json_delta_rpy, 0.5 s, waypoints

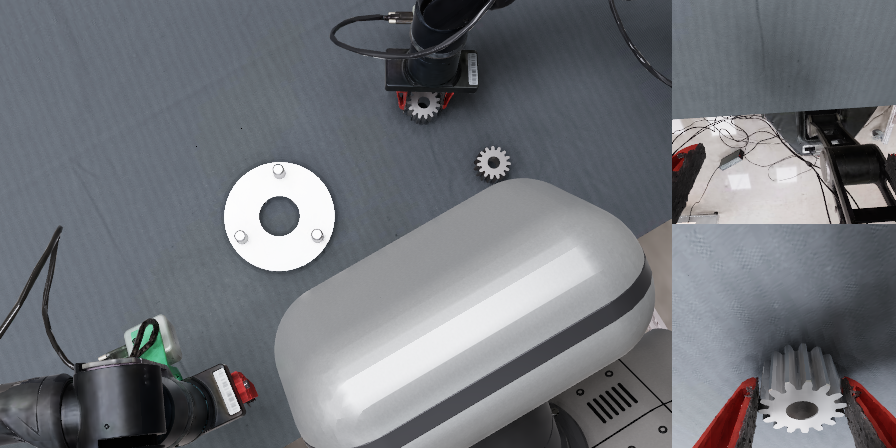R 364 -197 17, -18 10 -98, -52 -85 1, 41. L 171 200 188, -12 -6 -99, -11 -99 8, 98. Camera 157 55 1033, 13 -8 -99, -52 -86 0

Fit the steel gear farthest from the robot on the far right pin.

{"right": {"position": {"x": 0.0, "y": 0.7, "z": 16.1}, "rotation": {"roll": 0.0, "pitch": 0.0, "yaw": -0.1}, "grip": 0.00}}
